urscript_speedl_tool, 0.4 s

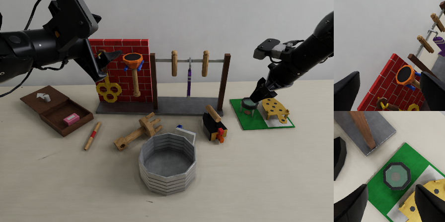R 253 355 522, -34 87 35, 71 0 70, 59. L -134 174 472, 51 21 83, 50 71 -49, 77. Camera 452, -1 62 78, 100 2 0

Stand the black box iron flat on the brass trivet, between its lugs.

speedl(in_tool([0.053, -0.251, -0.012, -0.40, 0.03, 0.73]), a=5) # right
rq_move(103) # right
speedl(in_tool([0.000, 0.000, 0.000, 0.00, 0.00, 0.00]), a=5) # left
rq_move(56) # left
